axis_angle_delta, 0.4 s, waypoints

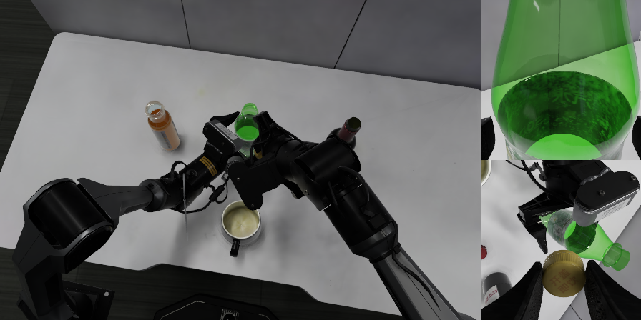R 323 -28 276, 37 31 -88, 67 57 48, 30. L 425 10 120, 80 -55 -25, -57 -82 1, 99. Camera 99 -23 864, 33 6 -94, 17 -98 0

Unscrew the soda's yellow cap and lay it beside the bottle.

right position: 0.0 0.0 0.0; rotation: -0.35 -0.62 0.70 0.2; gripper: 0.0
left position: -3.5 2.5 -0.3; rotation: 0.70 0.71 -0.11 3.7; gripper: 9.9
